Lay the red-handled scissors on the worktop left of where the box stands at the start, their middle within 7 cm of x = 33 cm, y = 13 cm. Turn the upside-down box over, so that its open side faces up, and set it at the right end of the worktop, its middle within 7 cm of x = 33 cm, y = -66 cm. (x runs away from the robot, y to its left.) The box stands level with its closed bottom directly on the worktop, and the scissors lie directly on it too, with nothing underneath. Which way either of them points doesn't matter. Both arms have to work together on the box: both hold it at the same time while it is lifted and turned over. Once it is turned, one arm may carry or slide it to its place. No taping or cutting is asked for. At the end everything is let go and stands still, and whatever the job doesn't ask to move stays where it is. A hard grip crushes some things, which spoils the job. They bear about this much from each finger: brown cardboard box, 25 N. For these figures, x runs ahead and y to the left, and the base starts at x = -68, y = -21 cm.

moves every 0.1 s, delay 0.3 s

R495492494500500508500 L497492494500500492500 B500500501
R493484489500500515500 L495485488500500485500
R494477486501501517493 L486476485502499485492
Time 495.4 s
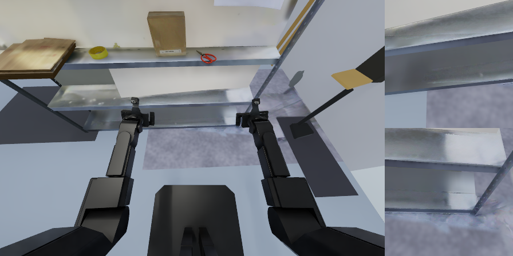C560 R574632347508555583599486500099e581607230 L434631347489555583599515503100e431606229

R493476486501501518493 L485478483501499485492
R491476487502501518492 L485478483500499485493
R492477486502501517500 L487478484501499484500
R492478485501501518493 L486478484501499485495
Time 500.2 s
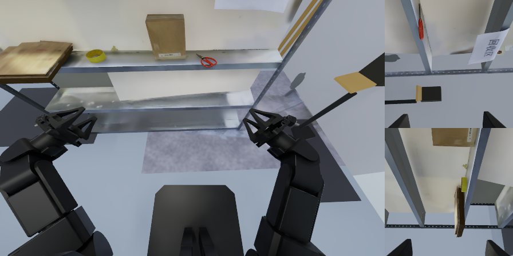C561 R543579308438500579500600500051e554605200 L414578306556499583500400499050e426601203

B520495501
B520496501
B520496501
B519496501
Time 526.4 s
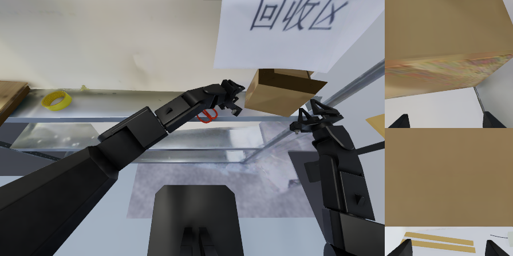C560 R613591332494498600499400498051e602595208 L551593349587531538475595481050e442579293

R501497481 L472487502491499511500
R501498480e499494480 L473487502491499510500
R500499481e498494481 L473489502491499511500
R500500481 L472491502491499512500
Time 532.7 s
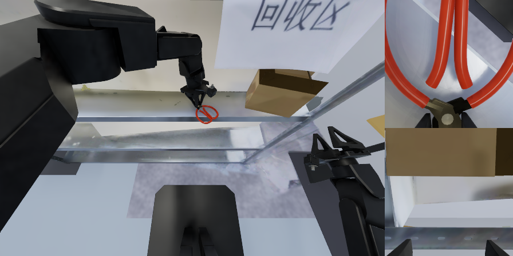C560 R612590303495497600499400497051e596587180 L507606342518595476426497432020e451522317

L502475514505501499490
L502475513505501499490
L487474512505495499490
L472474511505489499490
L500500500500500500490 B500500500
L500500500500500500490
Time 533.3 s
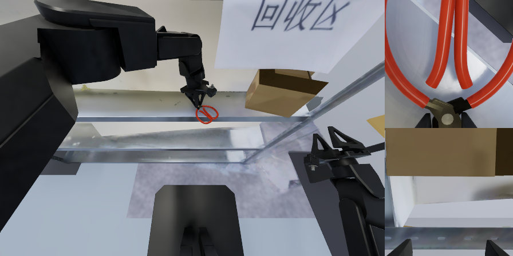C560 R612590303495497600499400497051e596587180 L507606341517596476427496431020e450522317

L516498497
L509498495
L505498497
L505497497e502496500
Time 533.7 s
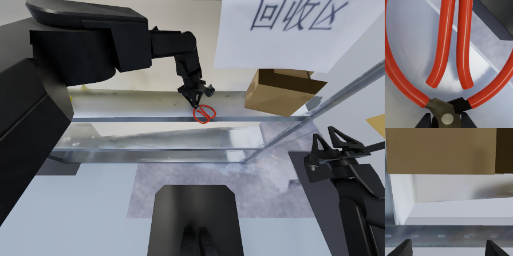C560 R612590303495497600499400497051e596587180 L505606342516596479431496428020e448522316

L505498497
L501498498
L501498499
L501498500
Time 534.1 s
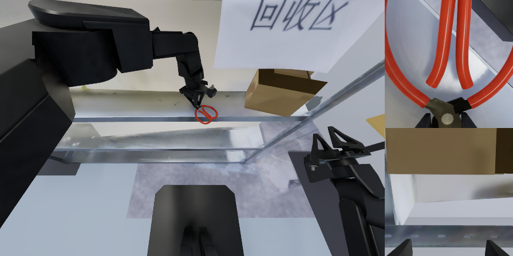C560 R612590303495497600499400497051e596587180 L506606342517596479430497428020e448522317

L501498500
L502497501
L502497501
L501497501
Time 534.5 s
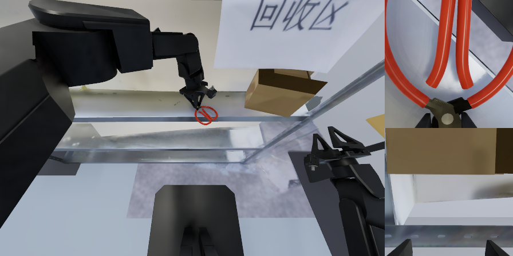C560 R612590303495497600499400497051e596587180 L506607341517596478430496429020e448522317

hold
hold
hold
Le493513499
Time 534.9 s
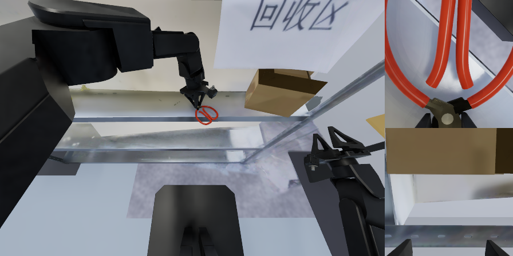C560 R612590303495497600499400497051e596587180 L506606341517596478430496429020e448523317

Le489527497
L505502499499498496490e487539495
L497508498e490537494
L494504502
L492499506
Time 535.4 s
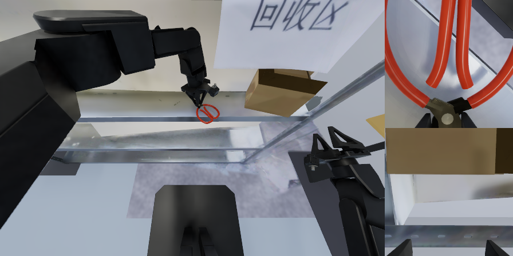C560 R612590303495497600499400497051e596587180 L508604340517596479428497431020e447526316

L491499505
L493500503
L497502500
L498503498
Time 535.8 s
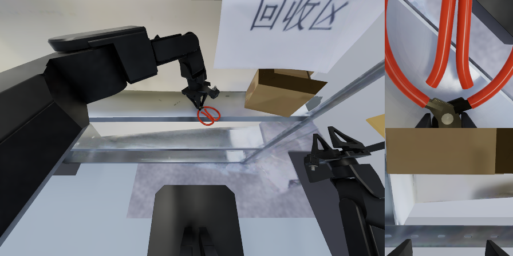C560 R612590303495497600499400497051e596587180 L507605341518596479429497430020e445532315

L499502498
hold
hold
hold
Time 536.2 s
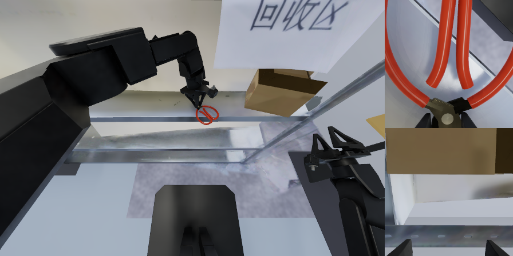C560 R612590303495497600499400497051e596587180 L507606341517596479429497429020e445534315

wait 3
L490499497500492500490
L480498495500484500490
L464503496501483503490
L462501489499485503490e458480492
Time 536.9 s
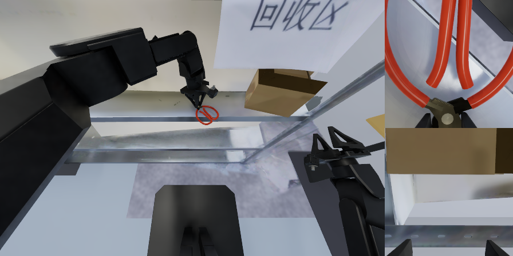C560 R612590303495497600499400497051e596587180 L508604340521596479433498426020e441534314

L468494490501487501490e460480490
L469489492503487501490
L467491491502486500490
L465494489500487501490
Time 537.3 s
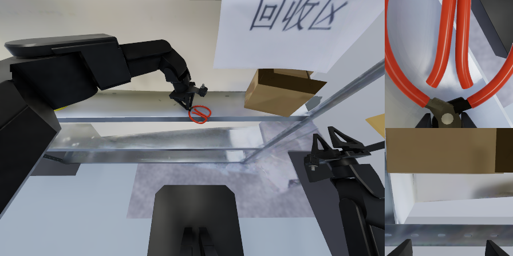C560 R612590303495497600499400497051e596587180 L493606339523596485458496410020e425532310

L481495491499493500490
L482496492500494500490
L477495493501490500490
L472495491500491499490
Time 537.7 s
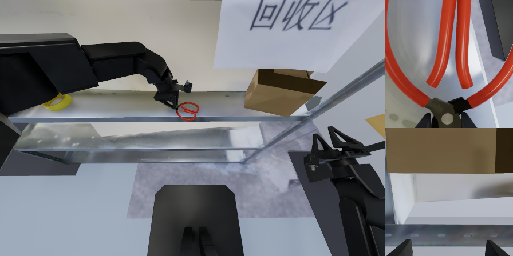C560 R611590303495497600499400497051e596587180 L478604339525596492478498402020e410528304

L469496493499491499490
L473497493499490499490
L472497492499490499490
L470497492499490499490
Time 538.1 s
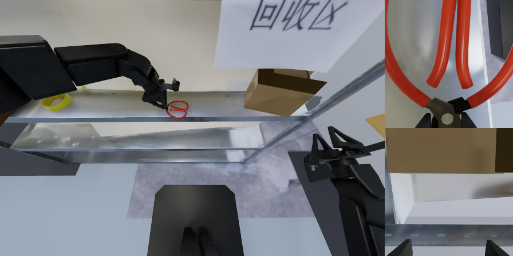C560 R611590303495497600499400497051e596587180 L467603339526597498494499400020e400527297

L470496495500489499490
L472496495500489498490
L471496495500490498490
L470497496500490498490
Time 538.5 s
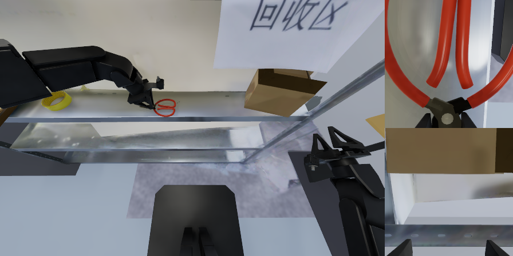C560 R612590303495497600499400497051e596587180 L453603338525597502511499401020e391525289

L471497498500490499490
L470497499500491499490
L469498501500491498490
L465499503500491499490
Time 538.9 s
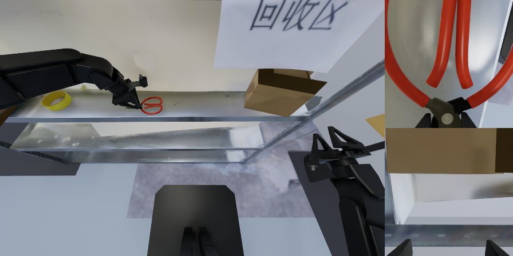C560 R612590303495497600499400497051e596587180 L439602338525597507527500404020e384524281

L462500504500490500490
L463500504500490499490
L464499504500491499490
L462500505500490500490
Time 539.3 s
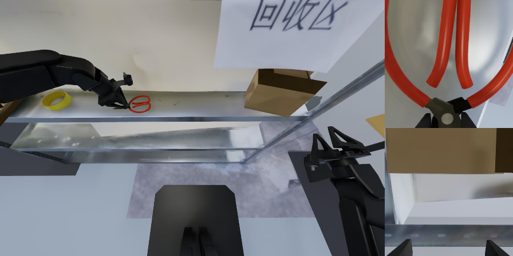C560 R612590303495497600499400497051e596587180 L425602338524596510538500407020e380522275

L463500505500490499490
L464500504500490499490
L477500503500493500490
L482503502500496499490
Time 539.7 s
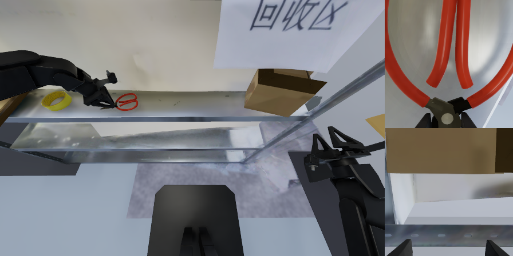C560 R612590303495497600499400497051e596587180 L411602339523596513548500412020e377521270

L485505502500498498490
L481507503500496500490
L483506503500497500490
L489504502
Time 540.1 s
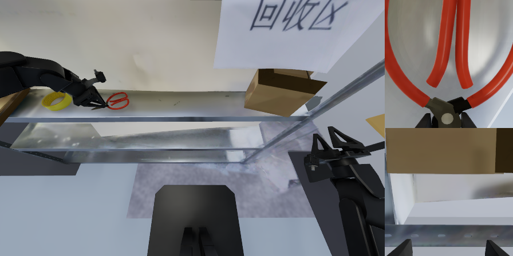C560 R612590303495497600499400497051e596587180 L402604339524596514553499415020e376521269

L490503503501498500490
L494503503
L498505502
L499506502
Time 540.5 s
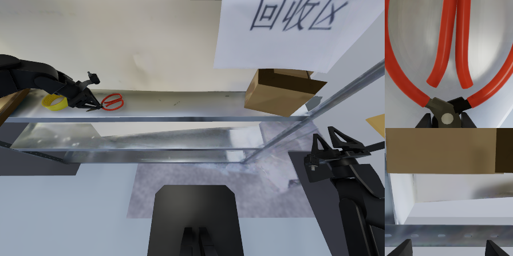C560 R612590303495497600499400497051e596587180 L396605340523596515556500417020e376522269

L502507502
L503507502
L505504503
L506503502
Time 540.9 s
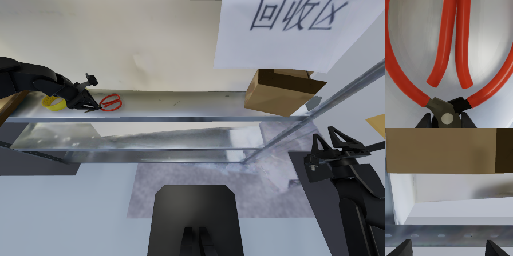C560 R612590303495497600499400497051e596587180 L393608339522596516557500418020e376522269

L507503502
L507503502
L507503502
L506503502
L506503501
L505502501
L503502499
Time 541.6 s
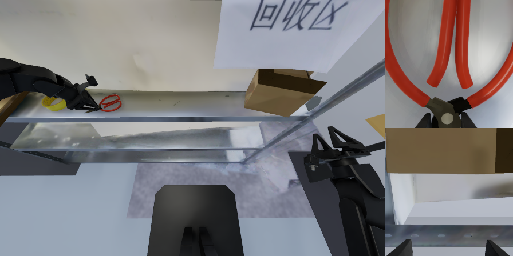C560 R612590303495497600499400497051e596587180 L393608340523596517557500418020e376523269

L503502499
L503502499
L503502499499500500521
L502502499499500500521
L503501500499501500519
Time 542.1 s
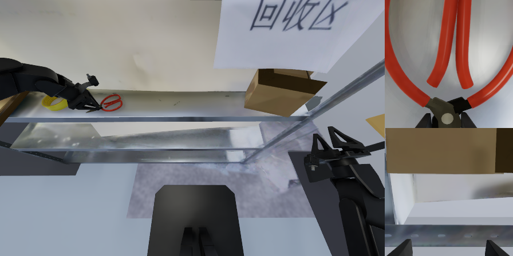C560 R612590303495497600499400497051e596587180 L394608340523596516557500418020e377523269

L499497501
L499498502
L499497502
L499497502
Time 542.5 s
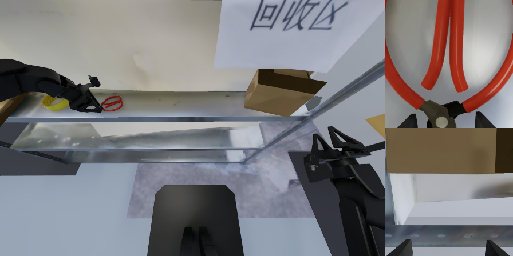C560 R612590303495497600499400497051e596587180 L395609340523596515556499417040e377523270

L499487502
L499477502
L499463496
L500451490503500499500
L496450480503499499500
L496454476503499500500
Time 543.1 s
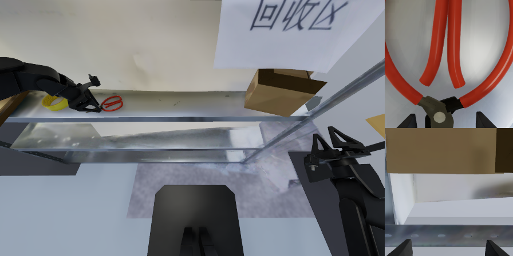C560 R612590303495497600499400497051e596587180 L396605339522597513556498417040e376521267

L500470485503501500500
L503483496503501499500
L502491501
L501491501
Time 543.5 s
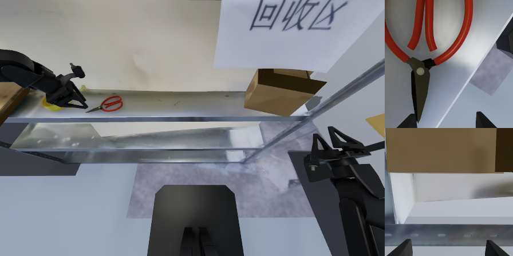C560 R611590303495497600499400497051e596587180 L394591331521597514557499418040e371516259

L501491501
L501491501
L501491502
L499494501
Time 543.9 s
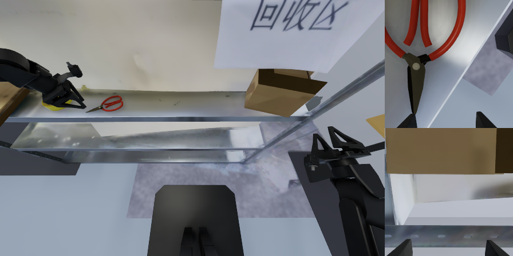C560 R612590303495497600499400497051e596587180 L395591331522597514557499418040e371515257

L497496500
L498498500
L499498500
hold
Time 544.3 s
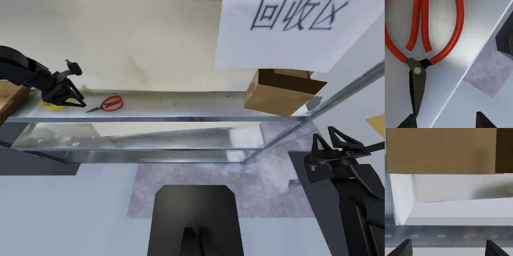C560 R612590303495497600499400497051e596587180 L395590331522596515557500418040e371515257

hold
hold
hold
hold
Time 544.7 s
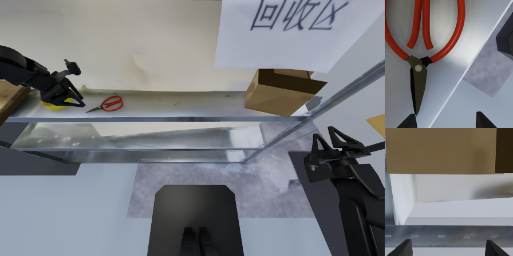C560 R612590303495497600499400497051e596587180 L395589331522596515557500418040e371514256

hold
hold
hold
hold
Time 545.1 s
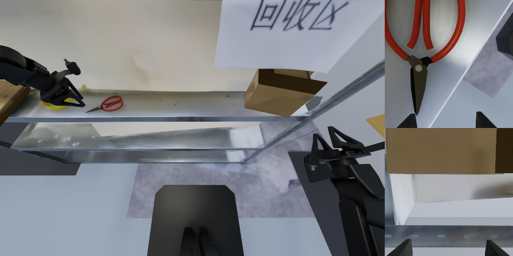C560 R612590303495497600499400497051e596587180 L395589331522596515557500418040e371514256

hold
hold
hold
hold
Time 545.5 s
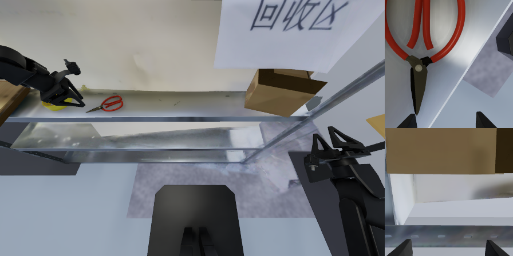C560 R612590303495497600499400497051e596587180 L395589331522596515557500418040e371514256

done
